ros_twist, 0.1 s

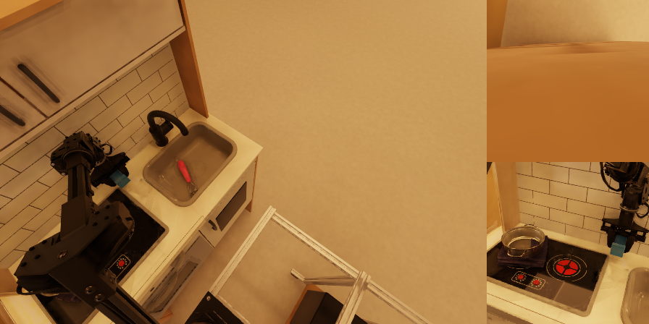R 404 -120 45, 1 1 -100, -1 -100 -1, 29. Camera 10 -137 567, 29 -36 -88, -78 -62 0

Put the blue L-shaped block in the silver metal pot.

twist: {linear: {x: -0.070, y: 0.094, z: 0.004}, angular: {x: 0.00, y: 0.04, z: 0.03}}
gripper: {position: 0.000}
